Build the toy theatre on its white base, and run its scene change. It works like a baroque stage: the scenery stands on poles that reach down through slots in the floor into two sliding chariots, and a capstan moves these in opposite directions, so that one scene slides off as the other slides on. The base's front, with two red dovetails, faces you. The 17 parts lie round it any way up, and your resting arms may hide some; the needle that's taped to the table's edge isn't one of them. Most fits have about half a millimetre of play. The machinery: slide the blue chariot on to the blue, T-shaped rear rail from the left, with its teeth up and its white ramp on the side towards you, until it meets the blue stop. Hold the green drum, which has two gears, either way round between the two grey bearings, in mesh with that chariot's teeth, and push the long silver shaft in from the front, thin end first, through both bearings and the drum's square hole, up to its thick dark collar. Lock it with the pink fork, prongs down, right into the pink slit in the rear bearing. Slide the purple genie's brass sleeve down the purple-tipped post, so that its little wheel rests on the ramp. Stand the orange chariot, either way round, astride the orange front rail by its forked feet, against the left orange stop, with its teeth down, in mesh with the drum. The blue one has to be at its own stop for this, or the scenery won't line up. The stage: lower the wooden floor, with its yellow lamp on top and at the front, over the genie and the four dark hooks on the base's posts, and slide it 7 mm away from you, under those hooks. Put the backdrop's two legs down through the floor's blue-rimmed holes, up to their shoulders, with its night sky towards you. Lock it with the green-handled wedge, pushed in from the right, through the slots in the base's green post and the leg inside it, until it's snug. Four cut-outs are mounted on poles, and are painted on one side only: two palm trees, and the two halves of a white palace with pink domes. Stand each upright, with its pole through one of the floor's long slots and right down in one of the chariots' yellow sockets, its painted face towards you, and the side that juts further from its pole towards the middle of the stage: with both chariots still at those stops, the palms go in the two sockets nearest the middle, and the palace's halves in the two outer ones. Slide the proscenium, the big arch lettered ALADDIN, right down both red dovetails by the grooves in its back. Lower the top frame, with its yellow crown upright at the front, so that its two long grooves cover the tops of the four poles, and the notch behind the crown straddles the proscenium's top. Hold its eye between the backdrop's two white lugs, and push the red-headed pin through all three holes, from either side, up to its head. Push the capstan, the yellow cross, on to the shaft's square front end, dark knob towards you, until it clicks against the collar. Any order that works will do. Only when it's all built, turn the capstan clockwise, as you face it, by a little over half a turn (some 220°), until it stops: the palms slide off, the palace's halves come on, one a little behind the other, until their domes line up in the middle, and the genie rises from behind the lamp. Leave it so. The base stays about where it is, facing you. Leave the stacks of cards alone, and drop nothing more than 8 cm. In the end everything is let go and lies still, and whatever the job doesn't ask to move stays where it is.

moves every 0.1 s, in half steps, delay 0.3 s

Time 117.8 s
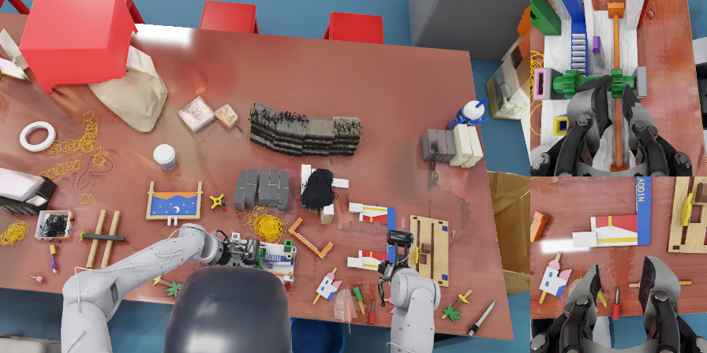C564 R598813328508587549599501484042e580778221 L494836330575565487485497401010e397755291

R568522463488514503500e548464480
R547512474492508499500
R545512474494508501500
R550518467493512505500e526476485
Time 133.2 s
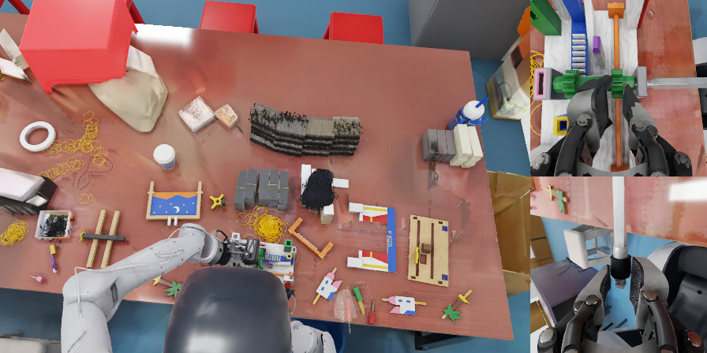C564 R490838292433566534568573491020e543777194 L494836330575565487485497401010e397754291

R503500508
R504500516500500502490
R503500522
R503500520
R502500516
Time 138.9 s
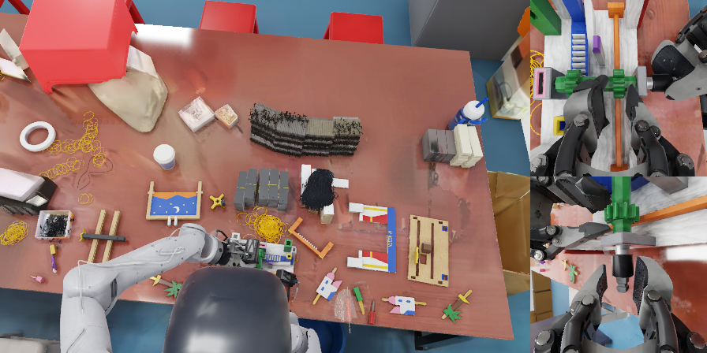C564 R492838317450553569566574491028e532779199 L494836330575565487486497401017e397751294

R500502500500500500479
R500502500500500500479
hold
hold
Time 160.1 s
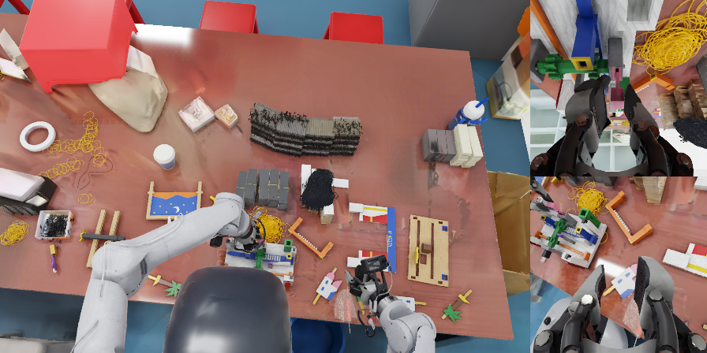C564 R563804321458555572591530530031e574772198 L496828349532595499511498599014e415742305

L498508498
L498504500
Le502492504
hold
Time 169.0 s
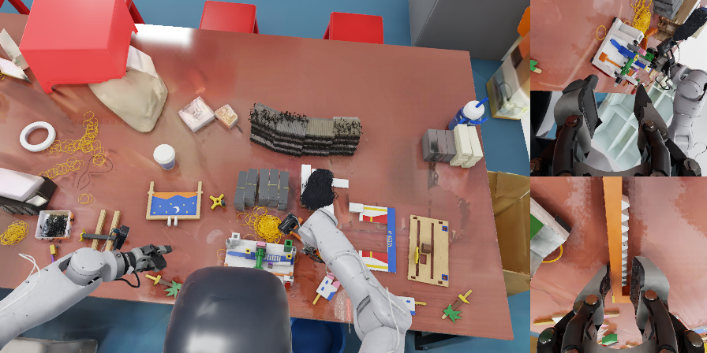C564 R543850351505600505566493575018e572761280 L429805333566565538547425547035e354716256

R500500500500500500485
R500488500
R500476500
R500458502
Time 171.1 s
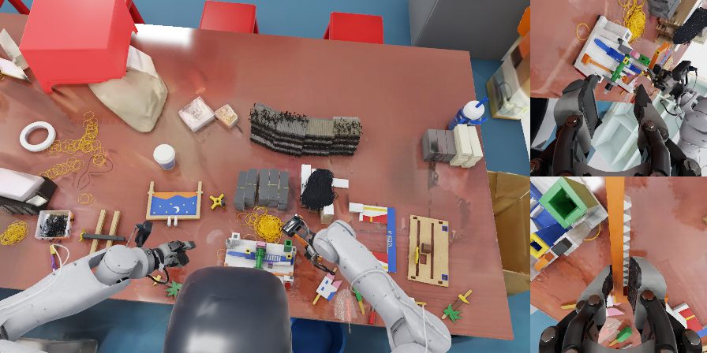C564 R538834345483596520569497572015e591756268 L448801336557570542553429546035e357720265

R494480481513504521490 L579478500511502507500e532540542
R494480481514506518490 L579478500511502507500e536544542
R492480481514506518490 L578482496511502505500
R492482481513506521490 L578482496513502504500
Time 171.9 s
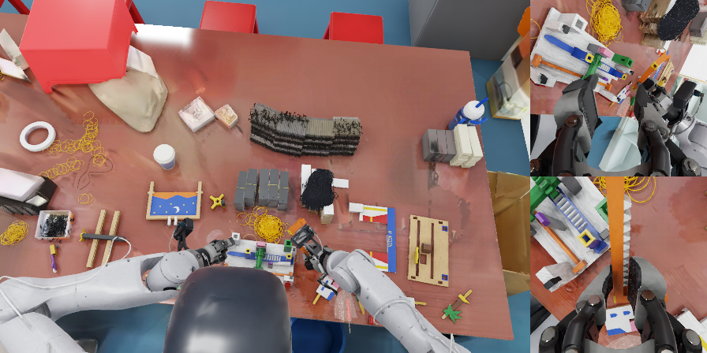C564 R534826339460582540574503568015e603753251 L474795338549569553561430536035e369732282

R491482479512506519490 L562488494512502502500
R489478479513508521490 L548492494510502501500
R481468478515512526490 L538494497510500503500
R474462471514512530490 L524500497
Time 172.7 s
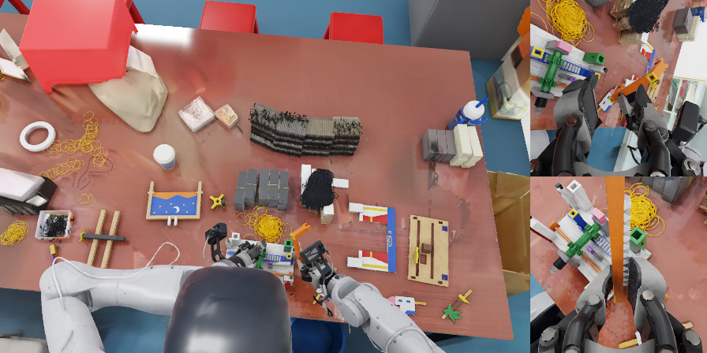C564 R526813332442552563579516559015e609747237 L497790336546561564565427522035e388743294

R463462491477482511490e497506510
R470466504478478503490
R473470507478474499490 Le501486508
R480474515481472496490 Le501484510
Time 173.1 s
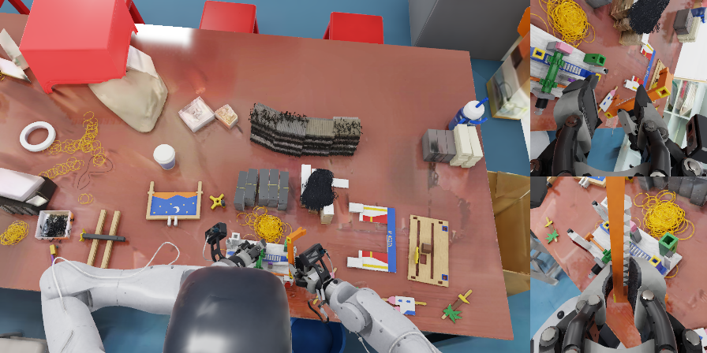C564 R520806327434548558575532558015e610745235 L497790336546561564565427522035e388743294

R480478519483470496490
R482482518483470494490
R480484519485470494490
R480486519487470494490
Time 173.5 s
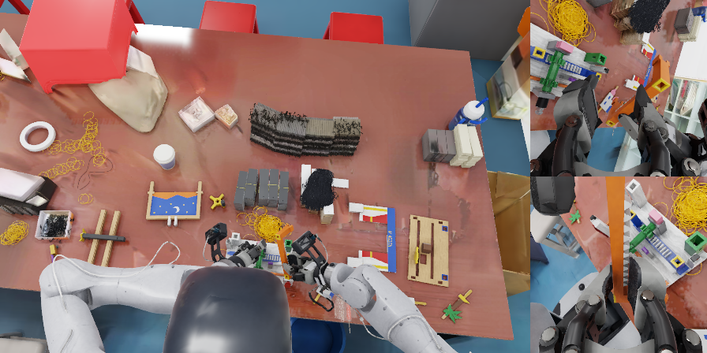C564 R514802326425558532562544565015e608749243 L497790336546561564565428522035e388742295

R480488519487470492490
R480490521487468492490
R481490523489468491490
R484492520495480495490
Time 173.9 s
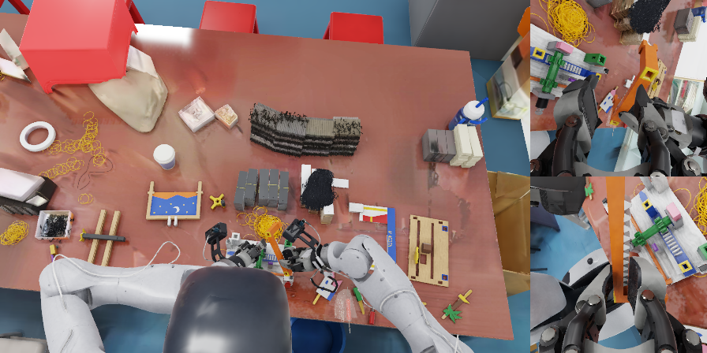C564 R512801327424565510551549571015e603752254 L497790336546561564565428522035e388741295

R486494516498486496490
R491502511496484497490
R490500515496482497490 Le501490506
R490498513498486496490e485472540 Le501488506
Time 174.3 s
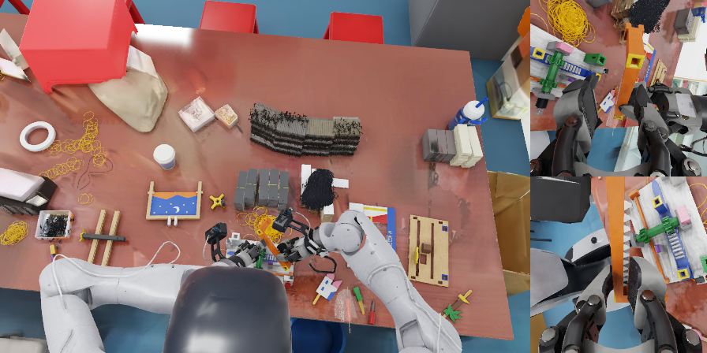C564 R510800330429570489539552576015e594753268 L497790336546561564565427522035e388741295

R489498511499490496490e491466537
R498502512499488494490
R499500510500492498490
R495498505
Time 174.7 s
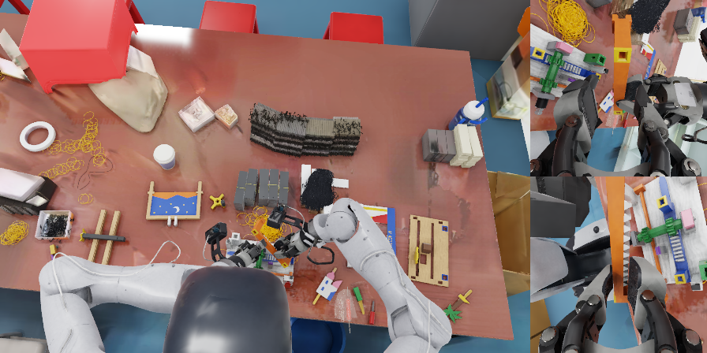C564 R508801331433571480533553578015e589751275 L497790336546561564565427522035e388740296

hold
hold
hold
L509510511
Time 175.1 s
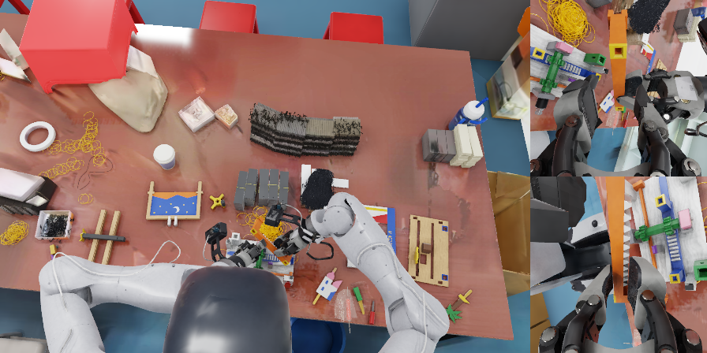C564 R508801332435572477530553579015e588749279 L497790336546561564565427522035e389740296

L518520518498498500500
L516518516
L512514513
L510514513
L510514513
L507510507
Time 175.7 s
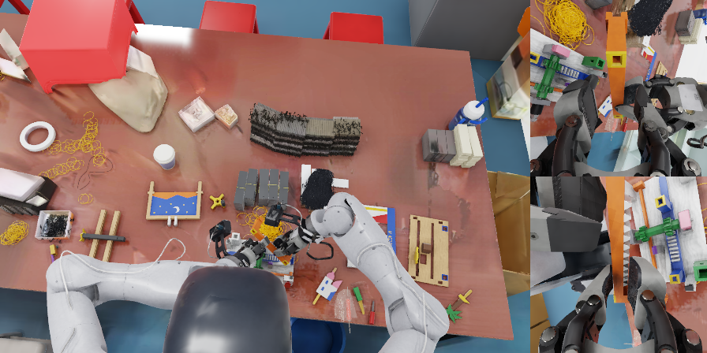C564 R508801332435572477530553580015e588749279 L499793339545562564565428523035e392741297

L505508505
L507510505
L507510507
L507510507
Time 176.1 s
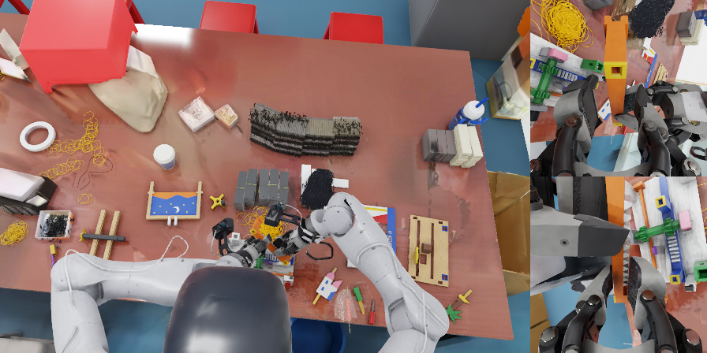C564 R508801332435572477530553580015e588749279 L501795341545562564565428524035e393742298

L505508505
L502506502
hold
L502502498500502500465
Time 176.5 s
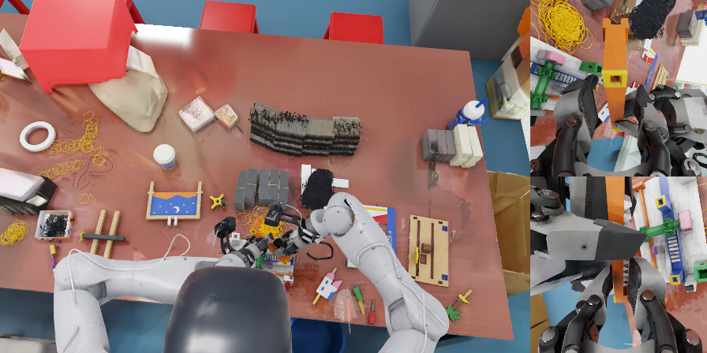C564 R508801332435572477530553580015e588749279 L502796343545562564565428524035e395742299

L502502498500502500465
L500502500500500500478
L500500500500500500484
L500500500500500500484
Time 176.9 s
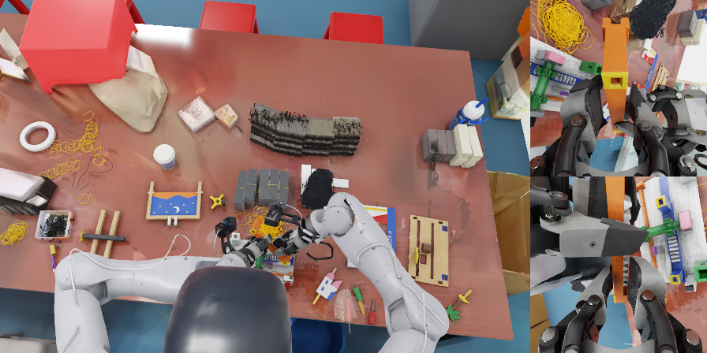C564 R508801332435572477530553580015e588749279 L502797343546562564565428523023e395742299

L500500500500500500484
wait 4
R500500500500500500514
R500500500500500500512
R500500500500500500510
hold
hold
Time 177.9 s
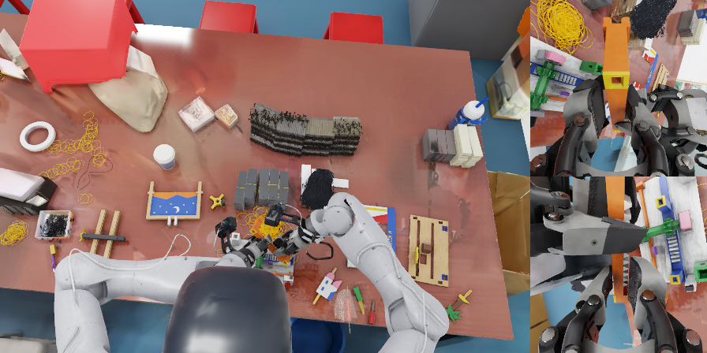C564 R508801332435572477530553580016e588749279 L502797343546562564565428523017e395742299

hold
R506494503
R511488505
R526476511
R536466514e523454507
R555462517e532444502
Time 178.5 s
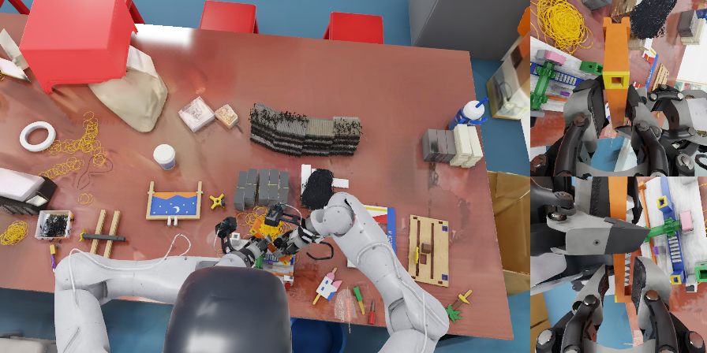C564 R508800332435572476529553580024e588748279 L502797343546562564565428523017e395742299

R570466515
R552480512
R543486507
R543488503e520466496
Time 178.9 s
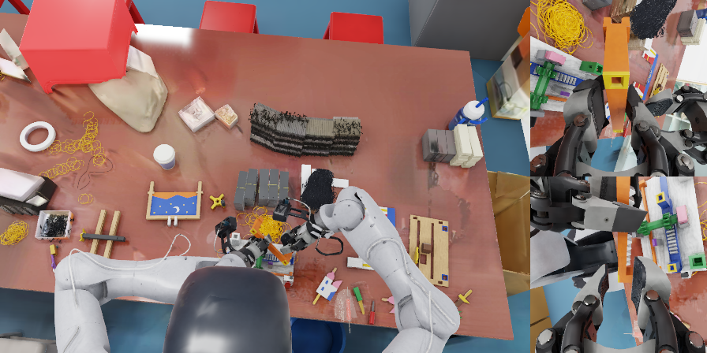C564 R515794334434571476529553580024e592742279 L502797343546562564565428523017e395742299

R545488506e522460495
R541492507
R531492506
R523494503
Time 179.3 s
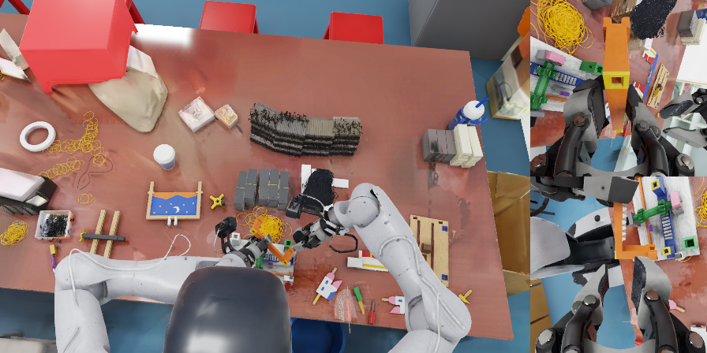C564 R523790334434571476529553580024e595737278 L502797343546562564565428523017e395742299

R520496501e510474499
R518496502e510468501
R523498503
R521496503
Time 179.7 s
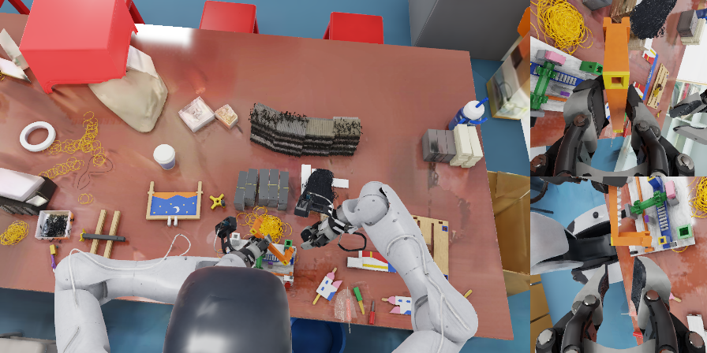C564 R527789335434572476529553580024e597734277 L502797343546562564565428523017e395742299

R520496501
R514498502
R508500503e504482501
R506500501e502482502
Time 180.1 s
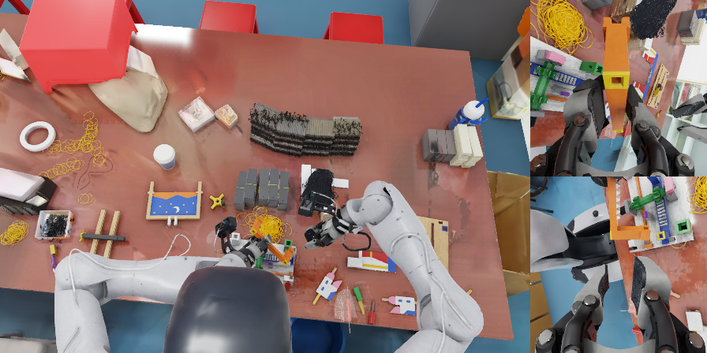C564 R530788335435572476529553580024e598730277 L502797343546562564565428523017e395742299

R508500501
R504498501
hold
hold
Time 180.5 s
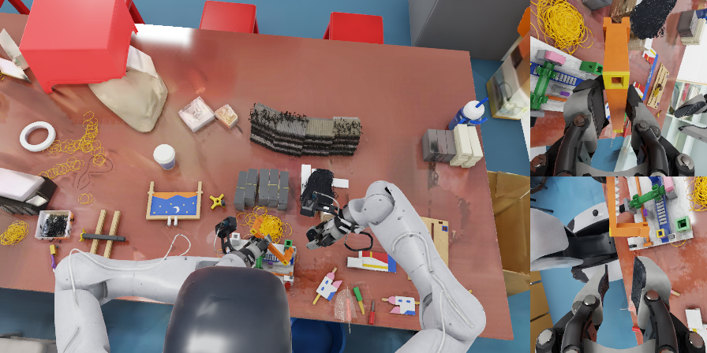C564 R531788335435572476529553580024e599728277 L502797343546562564565428523017e395742299

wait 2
R512498497502504500511 L498502498496496499490
R519496492504508499511 L494504497492494499490
R542492481508516497508 L489510493484488498490
R555490473510522499500 L487514492476484499490
R568492465512526498500 L487516490474482499490
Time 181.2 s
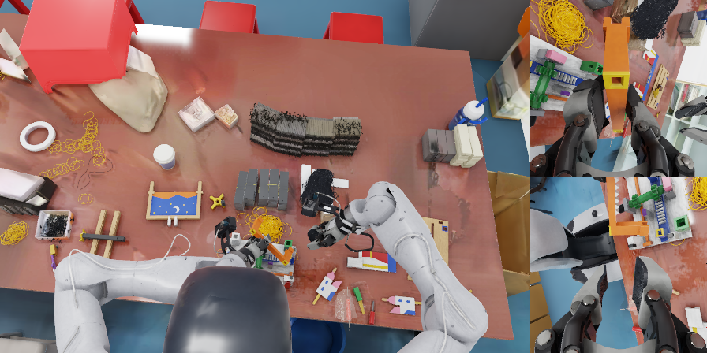C564 R533788335434572478531552580030e601728275 L502797343545563563565428526017e395743298

R570498463514528498500 L485516492473480497490
R551498471510520499500 L489514493482488498490
R551504471508520497500 L489514493482488498490
R557506471512524498500 L487520492476482499490
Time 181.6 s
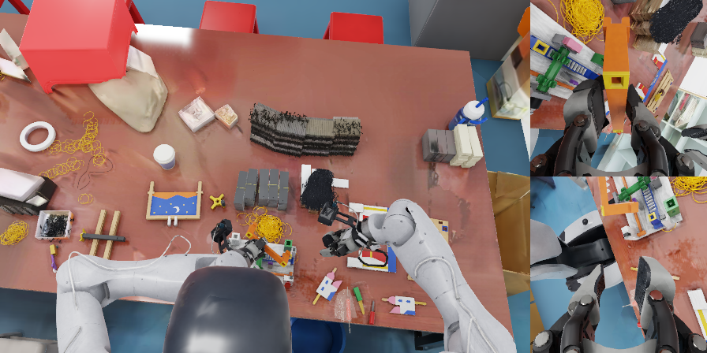C564 R543786330433574494544545578033e610725261 L499801341538573557560434544017e396745298

R551506473508518499500 L489516495482486500490
R551510471506518497500 L489516493482486498490
R551514471510522499500 L484522488473482497490
R549516472508520497500 L482528488469478498490
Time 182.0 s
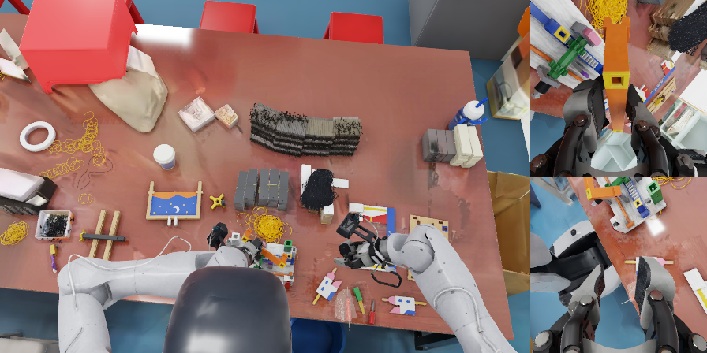C564 R553787325434574510555539574033e615723244 L497804339534580549554441560017e397747297

R535516477504512498500 L483528492472478500490
R515506488 L483530490472478500490
R507504493 L483530490469478498490
L482532488469478498490
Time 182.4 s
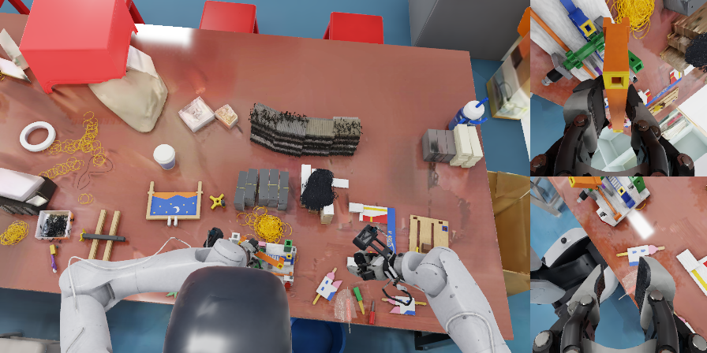C564 R561789321437574523565534568033e617720232 L493809337529588537545453576017e397748296

L481532490471478498490
L482534488469478498490
L481534490470478500490
L483534492474480499490
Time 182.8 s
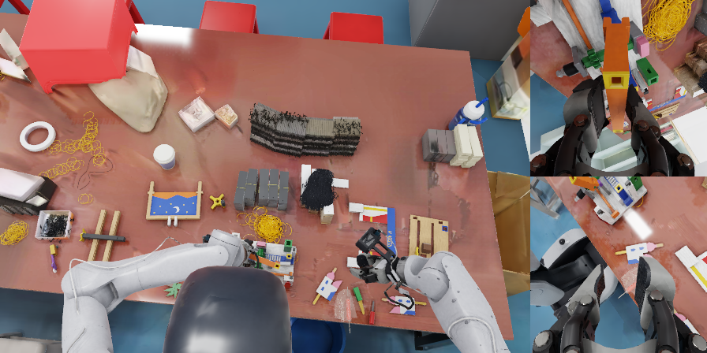C564 R563789320437574524565534568033e617719230 L490815334526594522532470590017e398750295

L487532492478484499490
L489526493482488500490
L495520495488492500490
L496518497494494499490
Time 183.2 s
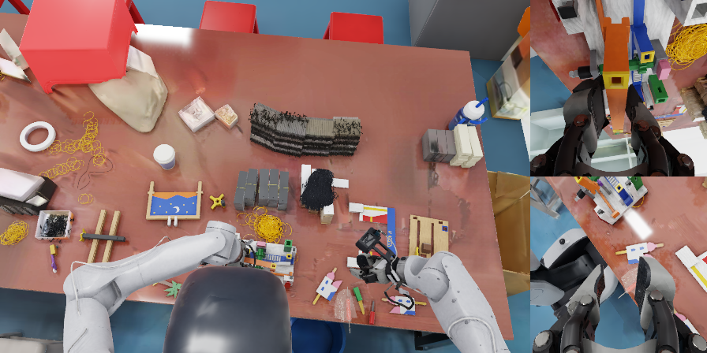C564 R563789320437574524565534568033e617719230 L487821332524597508520487597017e399751295

L498516496494496499490
L498514498494496501490
L500512498
L500512498
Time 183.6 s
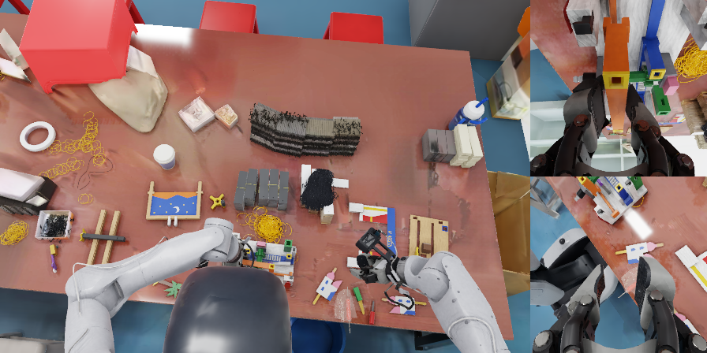C564 R563790320437574524565534568033e617719230 L485825331525597501514496599017e400753294

L498514498
L500510498
L502504498
hold
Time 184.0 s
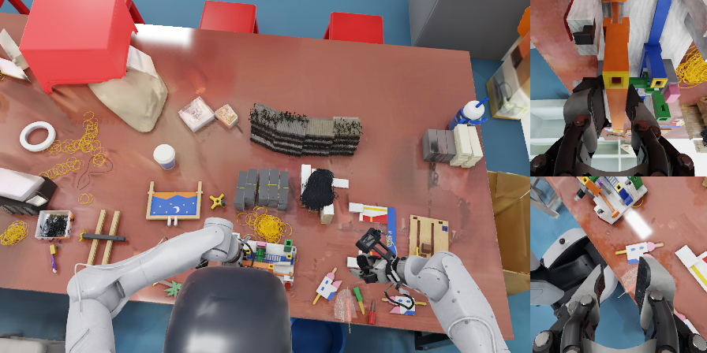C564 R563790320437574524565534568033e617719230 L485828331524597499512498599017e401753294

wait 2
L500508498
L498514498
L498516498
L500514498
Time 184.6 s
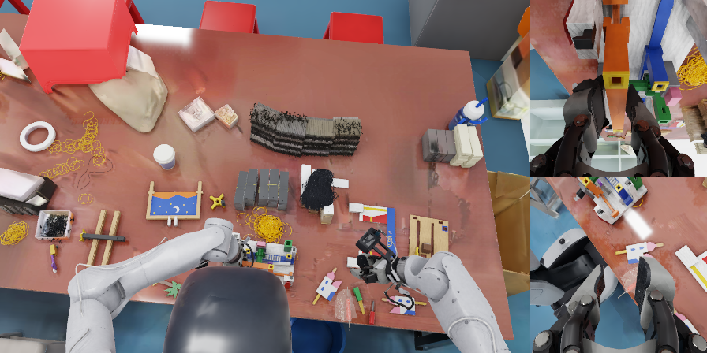C564 R563790320437574524565534568033e617719230 L485829331524597499512498599017e401754293

L500510498
L500508498
L500508500
L500510500
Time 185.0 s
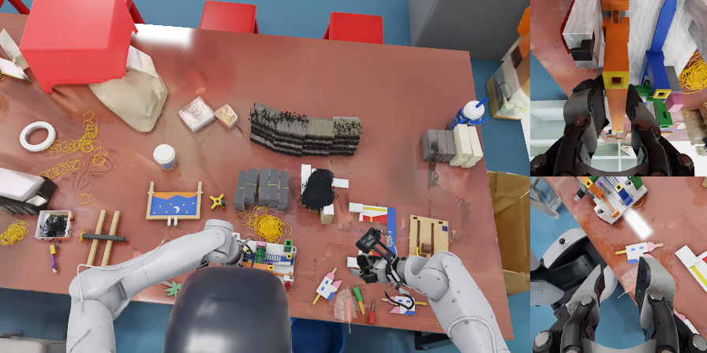C564 R563790320437574524565534568033e617719230 L485831331524597499512498599017e401754293

L500512498
L498514498
L498514498
L498514498
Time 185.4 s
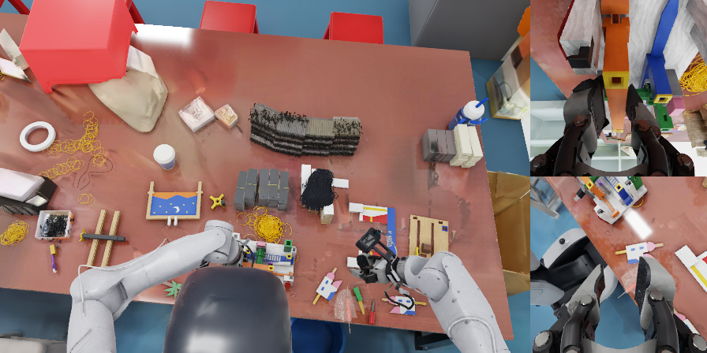C564 R563790320437574524565534568033e617719230 L485833331524597499512498599017e402755293

L500512498
L500508498
hold
hold
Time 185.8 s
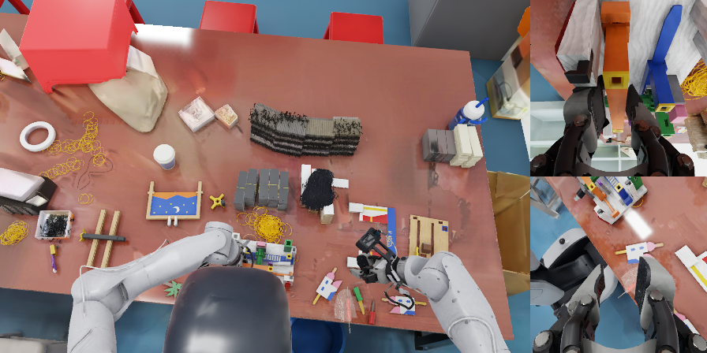C564 R563790320437574524565534568033e617719230 L485835330524597499512498599017e402756293

hold
L500502500500500500514
L500500500500500500512
L498500500500500500510
hold
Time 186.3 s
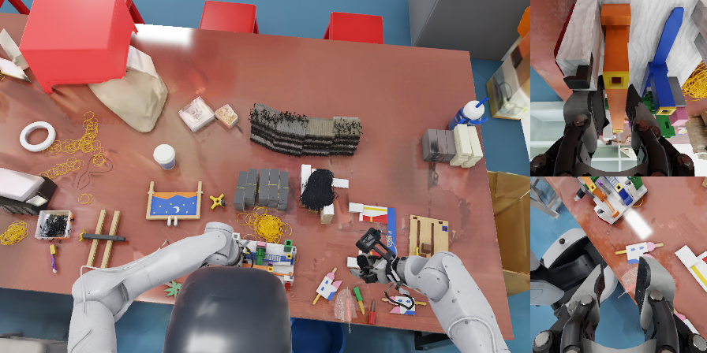C564 R563790320437574524565534568033e617719230 L485836330524597499512498599018e402756292

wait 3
L498492500
L498486500
L490466503
L485448508500498500500
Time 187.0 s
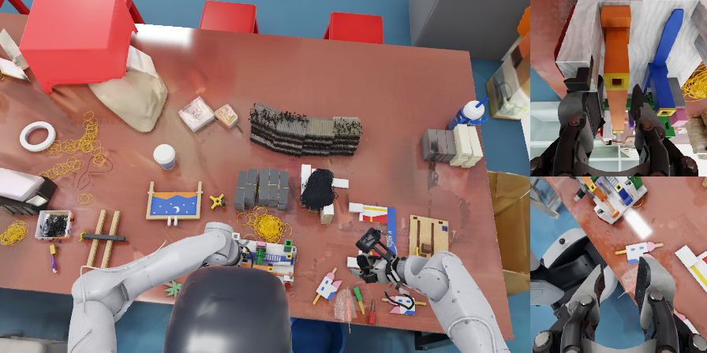C564 R563790320437574524565534568033e617719230 L484836330524597499512498599028e402756292

L466440520502488498496
L449442529504482498500
L433460531504476499500
L433474529504474498500
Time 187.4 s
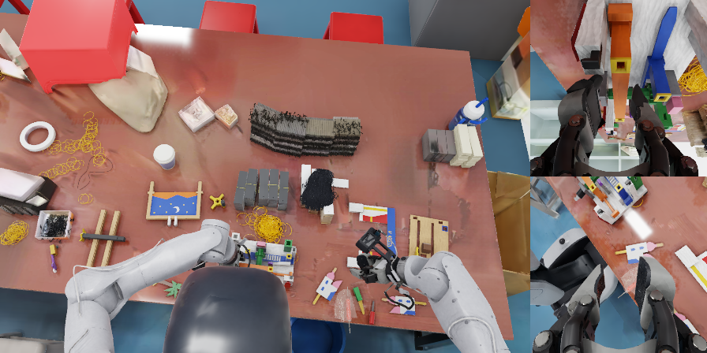C564 R563790320437574524565534568033e617719230 L482829330524597498511499599027e398754292

L434484522502474498500
L434488518502474498500
L432488517502474498500
L433492514502474498500
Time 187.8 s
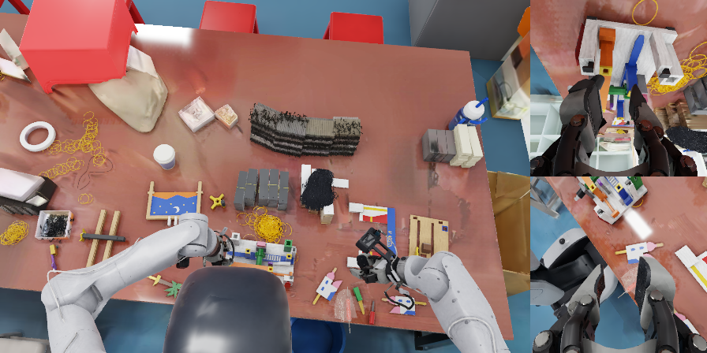C564 R563790320437574524565534568033e617719230 L469822336525597505494497600025e388749289

L433492512502474498500
L431494511502472498500
L433494511502474500500
L433496509502474500500
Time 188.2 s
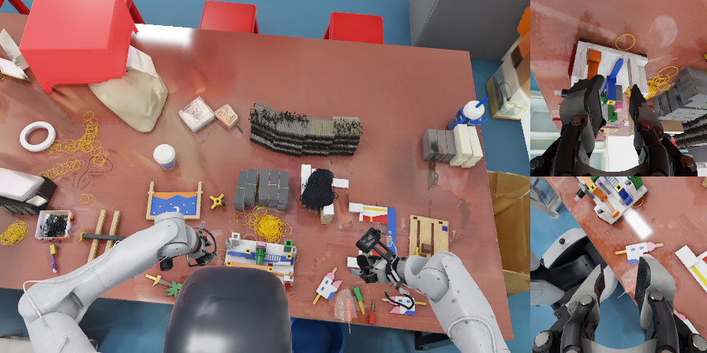C564 R563790320437574524565534568033e617719230 L456820340526596511476496597025e378746283

L431496509504472498500
L430498507502474498500e469490460
L432500505502474498500e471490461
L430500505502472498500
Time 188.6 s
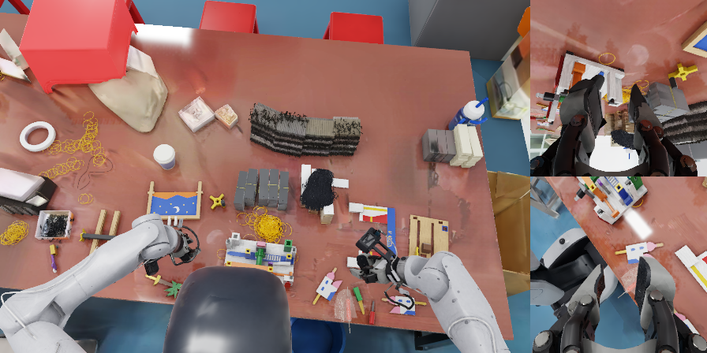C564 R563790320437574524565534568033e617719230 L442819342524596517457494590025e371743277

L432500503502474500500
L432500503502474500500
L430502501502474498500
L430504501502474498500
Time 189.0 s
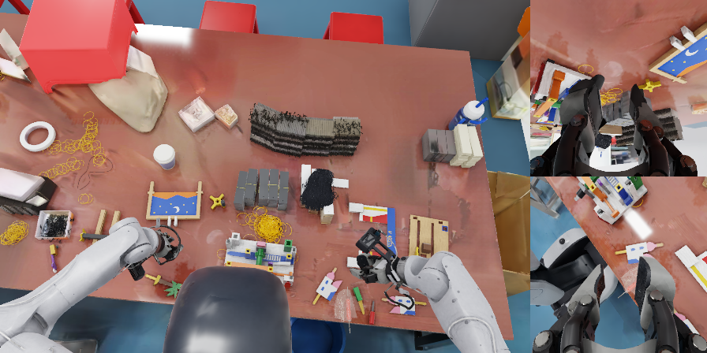C564 R563790320437574524565534568033e617719230 L428819343521595523441494580025e365739269

L429506499502474500500
L425506499502472500500
L427506499502474498500
L427508497502474498500
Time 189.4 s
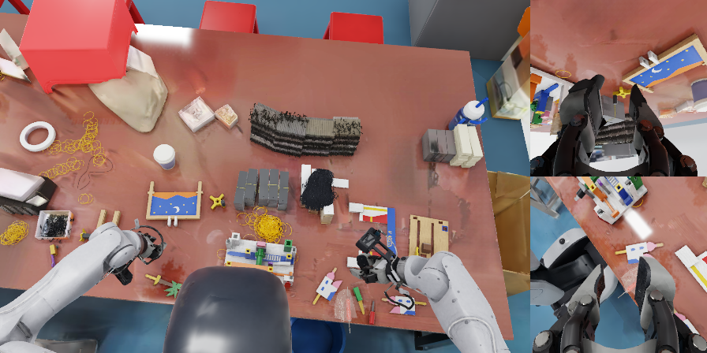C564 R563790320437574524565534568033e617719230 L415819344518594529427493568025e360734263

L425510495502472500500
L427510493502472500500
L429510493502472500500
L424512491502472500500e493488477
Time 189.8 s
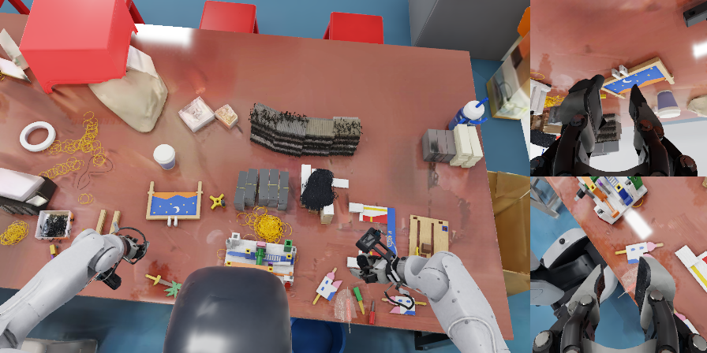C564 R563790320437574524565534568033e617719230 L401821344514593533416494553025e357729259

L426512491502474500500e493490479
L426514489500474498500
L424516487500472498500
L424514489502472500500
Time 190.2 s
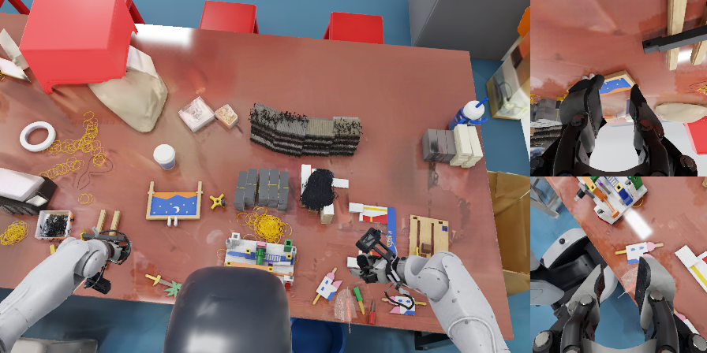C564 R563790320437574524565534568033e617719230 L389822343509592537408493538025e355726255

L426516485502474500500
L425518483502474500500
L423518481500472500500
L425520481500472500500
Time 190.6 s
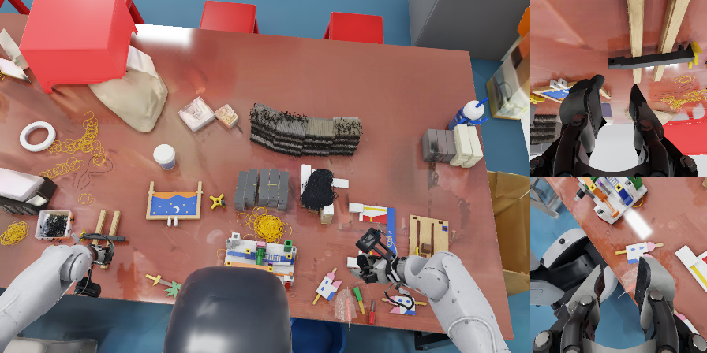C564 R563790320437574524565534568033e617719230 L373825341503592540402495518025e354722252

L425520481502474500500
L427524477502472498500
L453516482500482498500
L455516481500484498500
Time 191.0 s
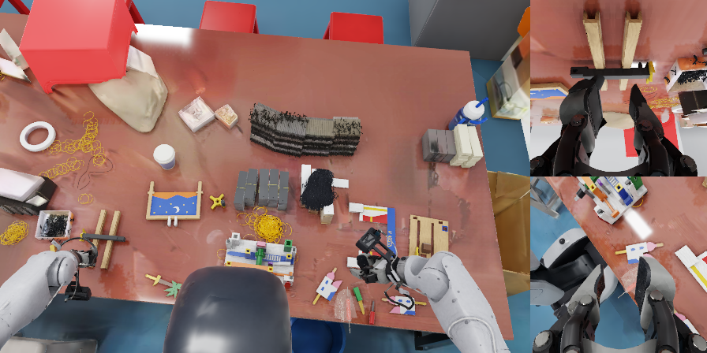C564 R563790320437574524565534568033e617719230 L361828339496591541400495502025e353721250

L443518483502478498500e505530475
L428524475502472498500
L454516484502482500500
L460514485502486500500
